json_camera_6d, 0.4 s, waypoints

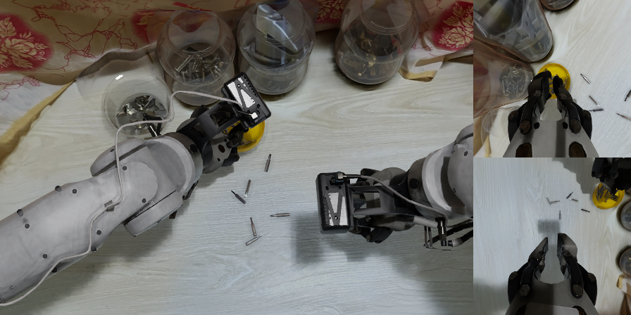R 136 76 953, -61 26 75, -5 -96 28, 17. L 1 -51 1051, 51 -35 79, 56 83 1, 4. Camera 1036, 0 -29 -96
{"right": {"position": [0.136, 0.076, 0.953], "rotation": [-0.794, -0.131, -0.594, -0.053, -0.958, 0.282], "gripper": 0.017}, "left": {"position": [0.001, -0.051, 1.051], "rotation": [0.656, -0.437, -0.615, 0.561, 0.828, 0.010], "gripper": 0.004}}

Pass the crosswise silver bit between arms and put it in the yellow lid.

{"right": {"position": [0.142, 0.083, 0.953], "rotation": [-0.828, -0.113, -0.549, -0.057, -0.957, 0.283], "gripper": 0.017}, "left": {"position": [0.000, -0.050, 1.059], "rotation": [0.666, -0.455, -0.591, 0.589, 0.807, 0.043], "gripper": 0.000}}
